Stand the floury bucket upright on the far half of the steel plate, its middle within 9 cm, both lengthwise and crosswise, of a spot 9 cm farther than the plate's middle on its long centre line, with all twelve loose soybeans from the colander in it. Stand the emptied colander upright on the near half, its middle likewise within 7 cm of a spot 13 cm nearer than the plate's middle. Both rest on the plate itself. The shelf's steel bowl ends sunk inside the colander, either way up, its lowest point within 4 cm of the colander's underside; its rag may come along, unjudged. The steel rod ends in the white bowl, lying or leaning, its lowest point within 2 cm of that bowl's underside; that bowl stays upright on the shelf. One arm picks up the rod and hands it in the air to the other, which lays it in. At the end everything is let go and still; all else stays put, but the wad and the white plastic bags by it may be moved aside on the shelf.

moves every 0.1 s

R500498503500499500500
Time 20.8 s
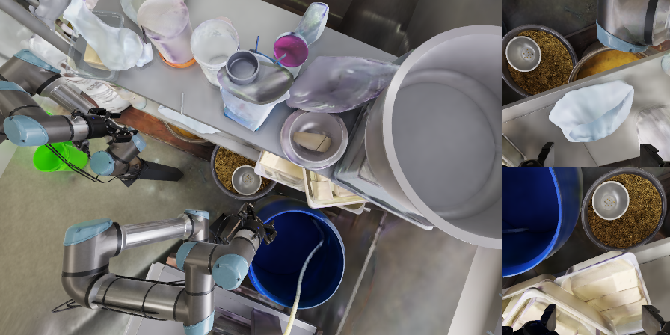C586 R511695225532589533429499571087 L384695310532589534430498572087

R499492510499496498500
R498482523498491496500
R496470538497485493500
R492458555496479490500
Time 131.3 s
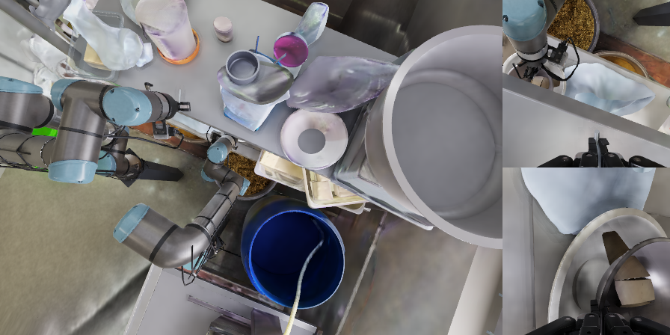C586 R484773323524583551533444576004 L437674318501593538400500503005

R501510505495500502497
R501509504495500502497
R501509504496500502497
R501508504496500502497
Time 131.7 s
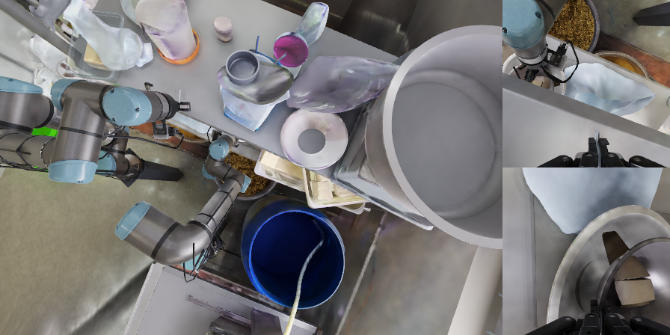C586 R484775324522585548534448578004 L437674318501593538400500503005

R501507504497500502497
R501507503497500501497
R501506503497500501497
R501505503
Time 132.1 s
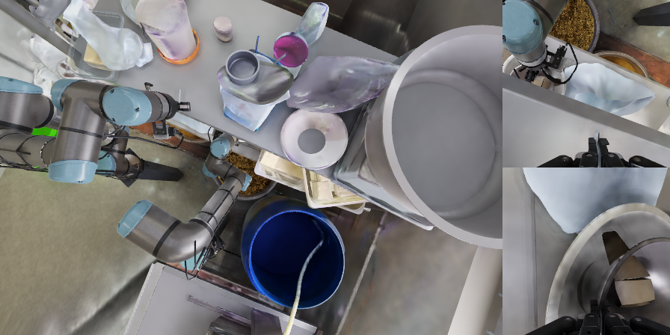C586 R484777324521587545534450580004 L437674318501593538400500503005

R501505503497500501497
R500504503
R500504502
R500503502
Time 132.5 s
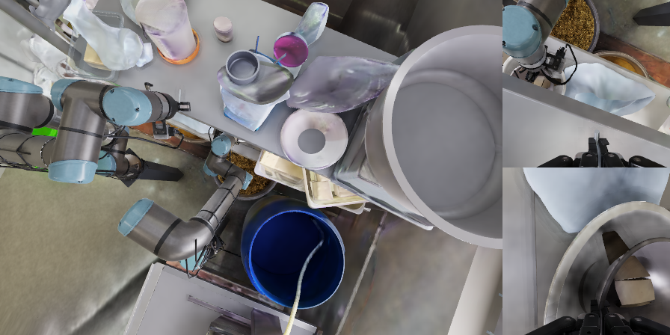C586 R484778325520588544535452581004 L437674318501593538400500503005

R500503502498500501497
R500503502
R500503502
R500504502498500501497
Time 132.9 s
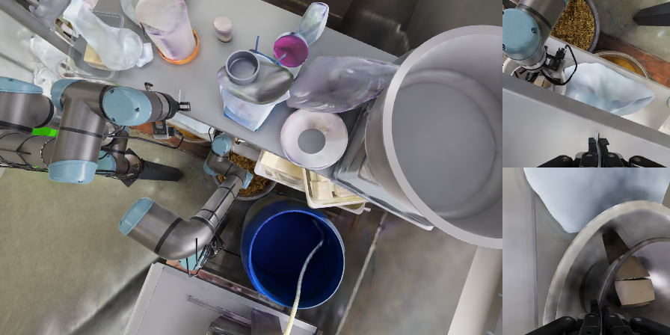C586 R484779325520588543535453581004 L437674318501593538400500503005

R501504502
R501503502
R501503502
R500503502498500501497
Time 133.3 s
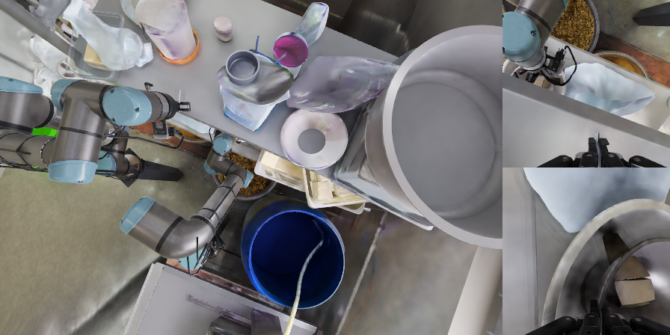C586 R485780325519589542535454582004 L437674318501593538400500503005

R500502502
R500501502
hold
hold
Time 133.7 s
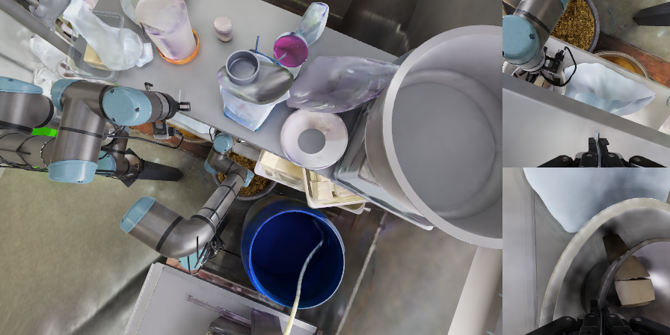C586 R485780325518590541535455582004 L437674318501593538400500503005

hold
hold
hold
hold
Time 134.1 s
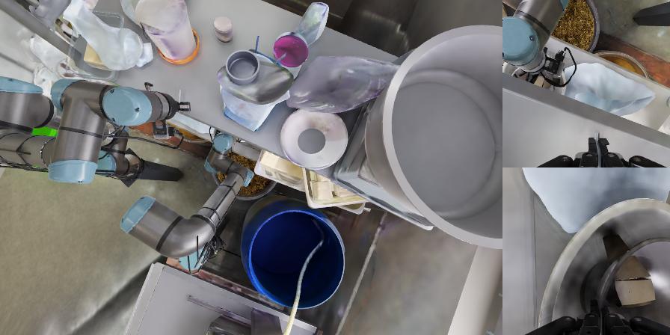C586 R485780326518590540536456582004 L437674318501593538400500503005

R500500500500500500514
R500500500500500500514
R500500500500500500514
R500500500500500500514
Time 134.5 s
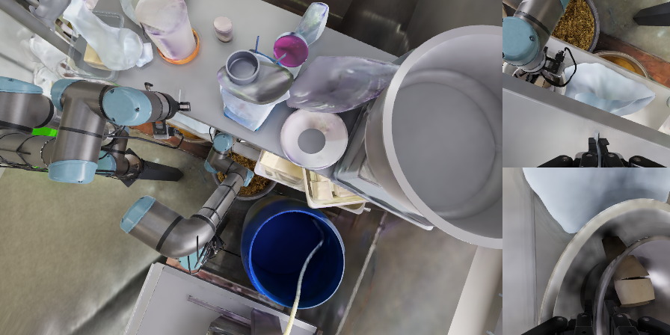C586 R484780326518590540536456582017 L437674318501593538400500503005

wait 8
R500499499
R500498499501500499500
R499494497
R498491496503500498500
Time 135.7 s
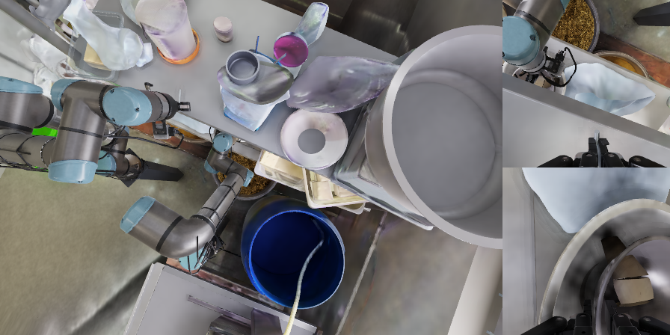C586 R484780326519589541535455582017 L437674318501593538400500503005

R497487494504500498500
R497484493505500498500
R497482492505500498500
R496481491505500498500
